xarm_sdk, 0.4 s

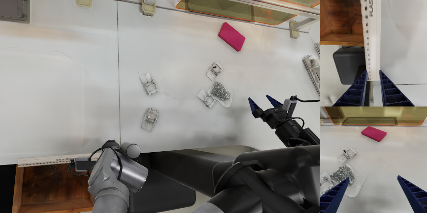R 248 -221 120, 82 12 -57, 12 -99 -3, 103. L 43 407 16, 0 -1 -100, 100 0 0, 27. Camera 149 548 866, 8 -38 -92, -4 -92 38
right.set_servo_cartesian([247.9, -221.0, 119.6, -177.4, -55.4, 5.0])
right.set_gripper_position(850)
left.set_servo_cartesian([43.4, 407.0, 15.5, 179.9, 0.9, 90.0])
left.set_gripper_position(226)

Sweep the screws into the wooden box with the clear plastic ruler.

left.set_servo_cartesian([92.3, 406.9, 21.3, 179.9, 0.8, 90.0])
left.set_gripper_position(131)
